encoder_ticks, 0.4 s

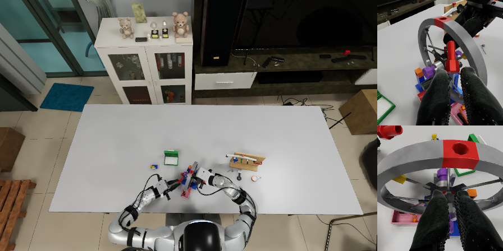R joints -35 -41 25 -27 50 66 18, 292 3 163, 37 75 -55, 91 -41 5, 9. L joints -32 88 -71 -21 -66 -24 -22, 255 93 181, 46 -87 -18, -88 -47 -1, 12. Camera 28 42 1169, 49 -1 -87, -1 -100 0
1645,1584,2331,1737,2615,2797,2256,9,1686,3053,1239,1809,1299,1770,1798,12

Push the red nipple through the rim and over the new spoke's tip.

1740,1567,2315,1743,2570,2650,2307,0,1686,3053,1239,1809,1299,1770,1798,0
